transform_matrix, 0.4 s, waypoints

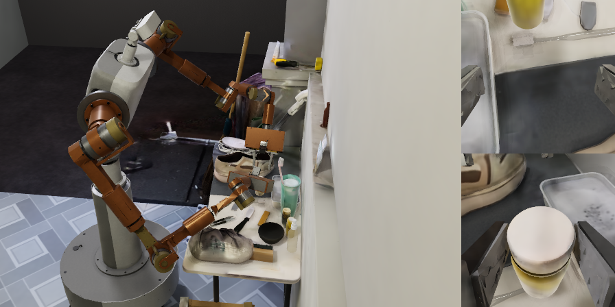R 474 -31 130, 28 80 -53, 95 -32 0, 32. L 477 63 134, -7 -54 -84, -99 13 0, 57. Camera 519 -1561 1300, -9 82 -56, 99 10 0
right matrix: 0.168 0.946 0.276 0.474 0.503 -0.323 0.802 -0.031 0.848 0.004 -0.530 0.130; gripper: 0.032
left matrix: -0.110 -0.991 -0.073 0.477 -0.831 0.132 -0.541 0.063 0.546 0.002 -0.838 0.134; gripper: 0.057

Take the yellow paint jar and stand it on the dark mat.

right matrix: 0.135 0.966 0.222 0.467 0.512 -0.259 0.819 -0.007 0.848 0.003 -0.530 0.129; gripper: 0.000
left matrix: -0.147 -0.984 -0.098 0.473 -0.830 0.176 -0.529 0.054 0.538 0.004 -0.843 0.129; gripper: 0.056
